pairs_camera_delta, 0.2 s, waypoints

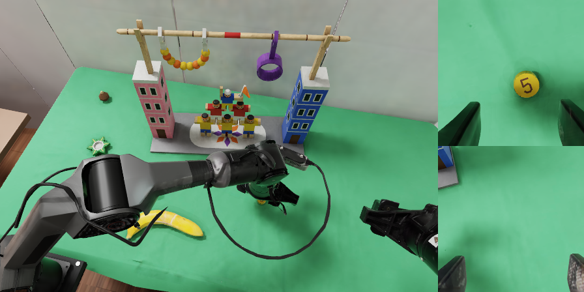R 301 112 478, 18 -12 98, 95 28 -14, 67. L 100 113 701, 8 38 92, 90 37 -23, 50. Camera 724, 0 -51 -86

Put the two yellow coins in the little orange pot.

R: rotation rx=+0.0 ry=-0.1 rz=+0.1 grip=+1 | L: position x=+8 y=+0 z=-2 rotation rx=+1.0 ry=+0.0 rz=+1.0 grip=-1
